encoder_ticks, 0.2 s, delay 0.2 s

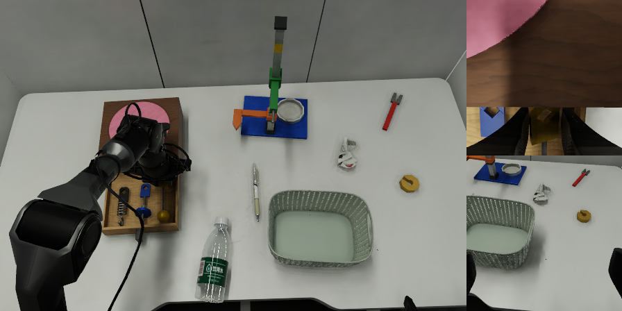R joints 5 -1 -29 1 63 -3, 99 -294 250, 88 8 -47, 10 -99 3, 100. L joints -15 123 -90 2 58 -19, 411 186 45, 3 0 -100, 3 -100 0, 22. Camera 11 6 880, 48 2 -88, -2 -100 -3
2103,2035,1718,2060,2770,2009,100,1881,3443,1029,2065,2712,1833,22

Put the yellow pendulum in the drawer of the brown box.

2103,2035,1718,2060,2770,2009,100,1881,3449,1034,2069,2707,1830,35
